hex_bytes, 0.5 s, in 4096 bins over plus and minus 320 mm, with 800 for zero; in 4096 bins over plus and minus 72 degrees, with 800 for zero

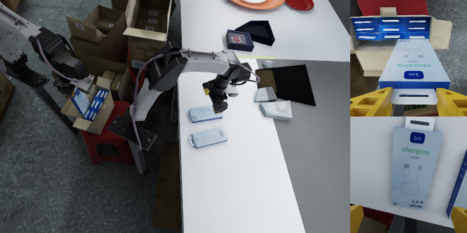R 220 758 501, -4 100 1, 32 2 -95, 86. L -379 745 525, -3 100 1, -26 0 -97, 40. Camera 865, 6 87 48, 100 -7 0

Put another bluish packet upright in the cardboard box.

7FF7FC7FC80B8027FE134800801805800800800A18
